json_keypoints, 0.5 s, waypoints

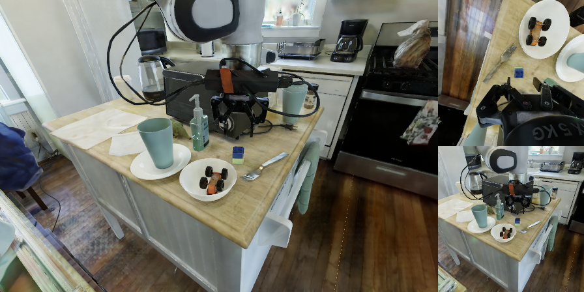R 507 -299 96, 0 1 -100, -37 93 1, 65. Camera 98 -504 350, 70 46 -54, 53 -85 -4
{"arm": {"points": [507.3, -299.9, 215.9, 523.0, -338.7, 95.6, 491.4, -259.5, 96.2]}}

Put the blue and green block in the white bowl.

{"arm": {"points": [512.9, -299.4, 162.8, 527.5, -336.2, 42.8, 496.8, -262.8, 42.9]}}
